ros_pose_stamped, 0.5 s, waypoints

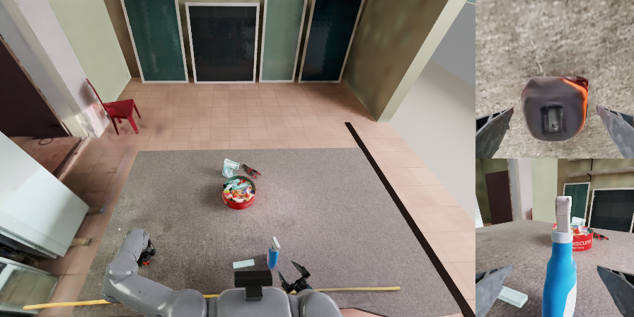R 226 -203 191, 86 50 -9, 50 -86 0, 82. L 349 567 40, 2 14 -99, -99 16 0, 82. Camera -112 58 1326, 69 -3 -72, -3 -100 1
right_pose: {position: {x: 0.2262, y: -0.2025, z: 0.1913}, orientation: {x: -0.711, y: -0.194, z: -0.653, w: 0.174}}
right_gripper: {position: 0.0819}
left_pose: {position: {x: 0.3494, y: 0.5665, z: 0.0404}, orientation: {x: -0.647, y: 0.759, z: 0.045, w: 0.054}}
left_gripper: {position: 0.0820}

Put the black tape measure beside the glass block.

right_pose: {position: {x: 0.2261, y: -0.2025, z: 0.1911}, orientation: {x: -0.712, y: -0.194, z: -0.652, w: 0.174}}
right_gripper: {position: 0.0826}
left_pose: {position: {x: 0.3485, y: 0.5675, z: 0.0207}, orientation: {x: -0.647, y: 0.759, z: 0.046, w: 0.053}}
left_gripper: {position: 0.0822}
